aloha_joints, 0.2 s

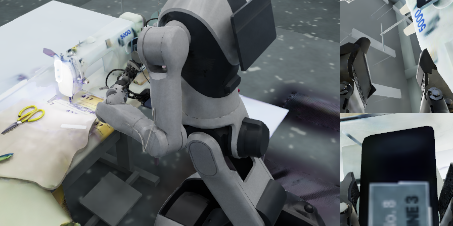R joints -30 -21 9 -116 -175 -35 -25, 418 -210 350, 49 28 -82, -14 96 24, 85. L joints 95 -75 -73 -101 -167 41 41, 314 -7 437, 29 -95 9, 62 12 -77, 42. Camera -577 1152 1353, 41 -67 -62, -85 -52 0
[1.659, -1.303, -1.276, -1.761, -2.906, 0.723, 0.710, 0.35, -0.528, -0.375, 0.163, -2.028, -3.057, -0.606, -0.441, 0.71]

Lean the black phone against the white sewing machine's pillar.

[1.659, -1.303, -1.276, -1.761, -2.906, 0.723, 0.710, 0.37, -0.527, -0.388, 0.159, -2.003, -3.055, -0.593, -0.444, 0.50]
